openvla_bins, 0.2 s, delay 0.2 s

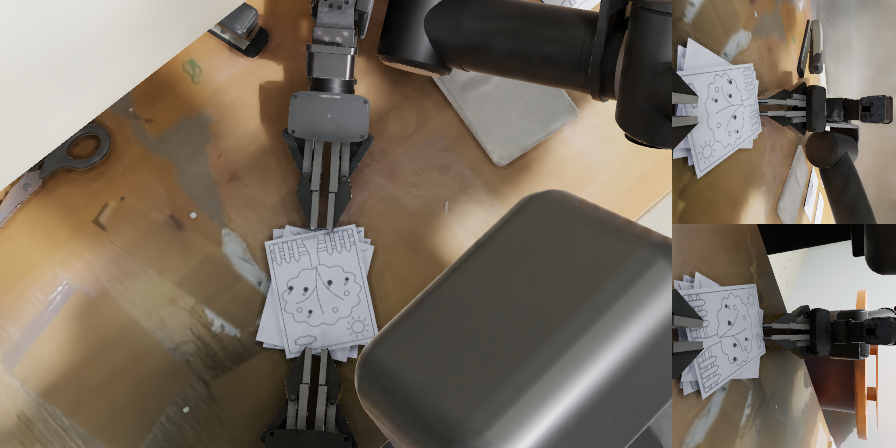R -13 -10 1057, -7 99 8, -100 -7 2, 10. L -20 140 1021, 7 -85 52, 100 7 -2, 10. Camera 1043, 0 -23 -97

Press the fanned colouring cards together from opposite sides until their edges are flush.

127 131 127 128 128 129 106 128 126 129 126 128 128 106
